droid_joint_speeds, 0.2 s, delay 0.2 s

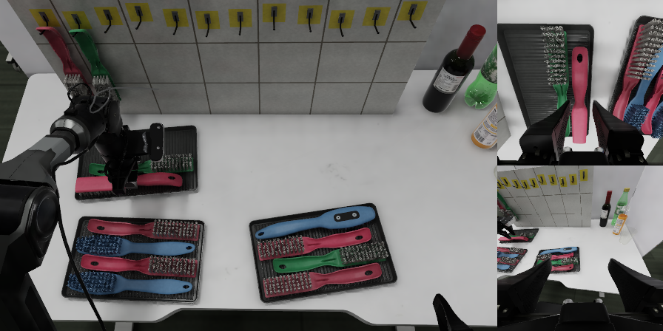R joints 7 1 -29 4 64 0, 102 -283 259, 86 16 -48, 13 -99 -10, 99. L joints -4 115 -77 0 57 80, 375 278 63, -3 0 -100, -99 -10 3, 38. Camera -6 -2 853, 46 4 -89, 3 -100 -3

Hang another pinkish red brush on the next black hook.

[0.00, 0.00, 0.00, 0.00, 0.00, 0.00, 0.00, 0.00, 0.01, 0.01, 0.00, -0.02, -0.01, 0.62]
